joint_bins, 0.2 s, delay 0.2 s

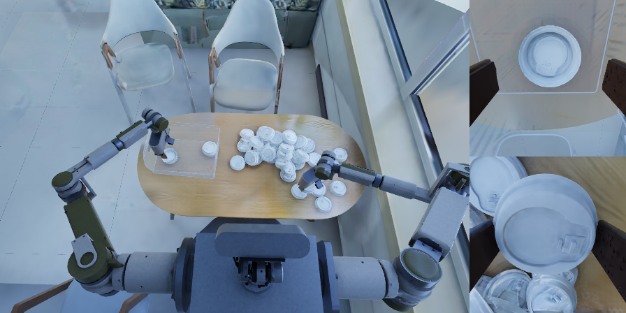R joints -26 47 -107 -112 -78 30, 409 -284 88, -1 2 -100, -58 82 2, 74. L joints 15 51 -76 -80 78 57, 568 400 116, 0 1 -100, -100 8 0, 84. Camera -18 35 1268, 43 2 -90, 3 -100 -1

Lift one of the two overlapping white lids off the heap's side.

128 128 128 128 128 128 101 128 128 128 128 128 129 255
